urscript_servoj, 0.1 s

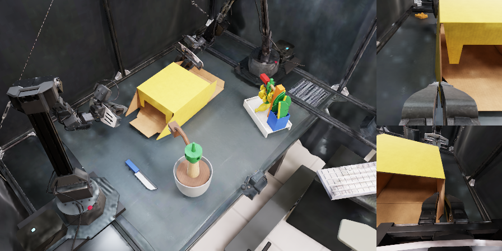R joints -61 15 51 -67 -59 11, 240 -143 70, 7 93 -35, 98 0 20, 4. L joints 59 13 53 -112 50 155, 222 141 64, 4 -90 -44, -100 -5 0, 0. Camera -510 512 918, 45 -44 -78, -71 -71 0
servoj([-1.0573, 0.2638, 0.8890, -1.1770, -1.0308, 0.1899]) # right
rq_move(238) # right
servoj([1.0212, 0.2204, 0.9283, -1.9546, 0.8800, 2.7121]) # left
rq_move(255) # left

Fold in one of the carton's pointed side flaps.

rq_move(255) # right
servoj([1.0671, 0.2602, 0.8874, -1.9244, 0.9165, 2.7227]) # left
